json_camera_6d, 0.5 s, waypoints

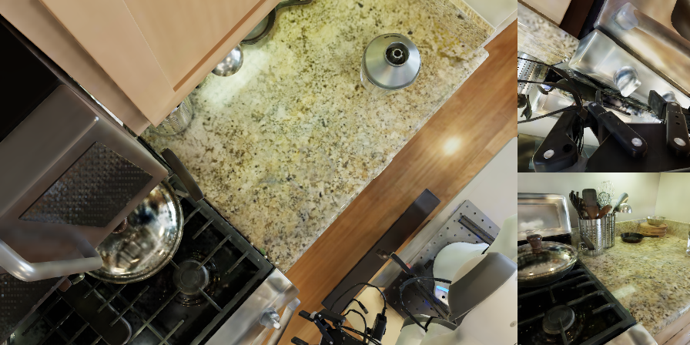R 92 358 1269, -83 -33 44, -23 94 26, 68. Camera 1343, 0 -13 -99
{"arm": {"position": [0.092, 0.358, 1.269], "rotation": [0.500, -0.113, 0.859, -0.231, 0.938, 0.257], "gripper": 0.068}}

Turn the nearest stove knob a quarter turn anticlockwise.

{"arm": {"position": [0.039, 0.357, 1.295], "rotation": [0.504, -0.115, 0.856, -0.229, 0.938, 0.261], "gripper": 0.067}}
